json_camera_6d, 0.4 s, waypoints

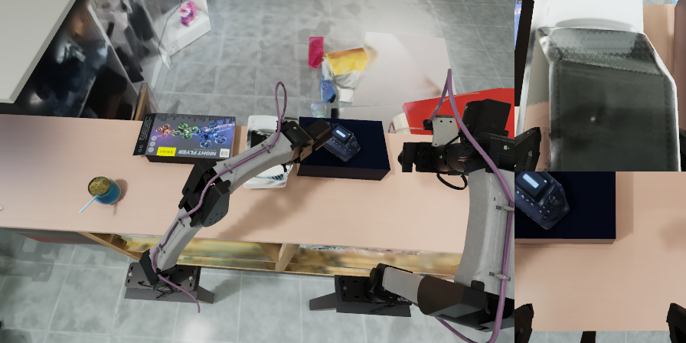R 402 -30 692, 3 -2 100, 100 4 -3, 89. L 70 -69 893, -18 -11 98, 98 6 19, 84. Camera 909, 1 -46 -89
{"right": {"position": [0.402, -0.030, 0.692], "rotation": [0.043, -0.999, -0.019, 0.998, 0.044, -0.034], "gripper": 0.089}, "left": {"position": [0.070, -0.069, 0.893], "rotation": [0.084, -0.992, -0.094, 0.979, 0.064, 0.192], "gripper": 0.084}}

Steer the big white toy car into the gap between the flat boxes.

{"right": {"position": [0.402, -0.030, 0.692], "rotation": [0.044, -0.999, -0.018, 0.999, 0.044, -0.032], "gripper": 0.089}, "left": {"position": [0.056, -0.081, 0.849], "rotation": [0.095, -0.993, -0.067, 0.975, 0.080, 0.205], "gripper": 0.089}}
